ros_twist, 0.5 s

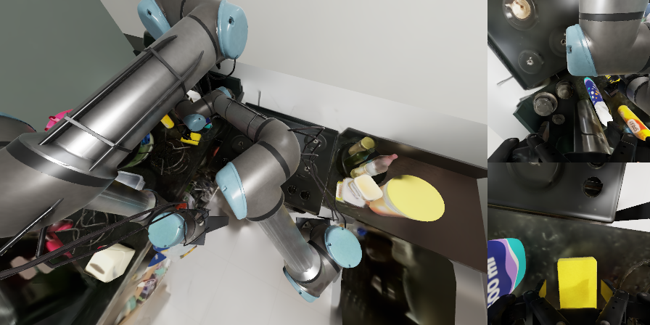R 507 376 169, 3 16 -99, -98 21 0, 83. L 616 210 469, 26 22 -94, -64 77 0, 87. Camera 68 8 855, 36 7 -93, 7 -100 -4

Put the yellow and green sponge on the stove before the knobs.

right_twist: {linear: {x: -0.013, y: 0.001, z: -0.040}, angular: {x: 0.00, y: 0.00, z: 0.07}}
right_gripper: {position: 0.083}
left_twist: {linear: {x: 0.001, y: 0.000, z: 0.000}, angular: {x: 0.00, y: 0.00, z: 0.00}}
left_gripper: {position: 0.087}
